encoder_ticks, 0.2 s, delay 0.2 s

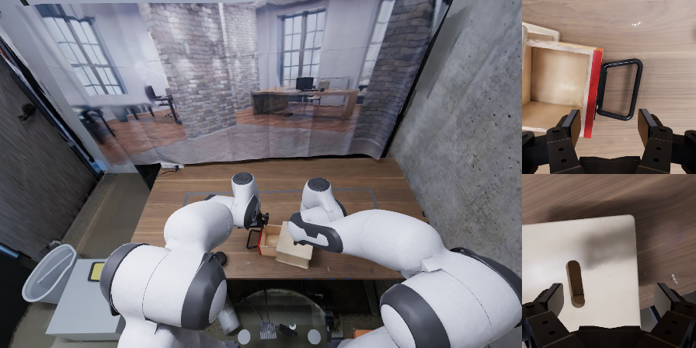R joints 18 -8 0 -148 -1 140 -5, 418 -120 170, 1 -1 -100, -37 -93 0, 79. L joints -22 0 5 -141 -6 142 124, 460 101 159, 0 -7 -100, 3 100 -7, 51. Camera -57 46 1089, 66 2 -75, -1 -100 -3
2249,1957,2045,369,2039,3639,1990,79,1802,2048,2102,449,1983,3658,3459,51

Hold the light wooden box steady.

2255,1993,2042,383,2050,3657,1933,79,1797,2099,2098,474,1959,3679,3542,51
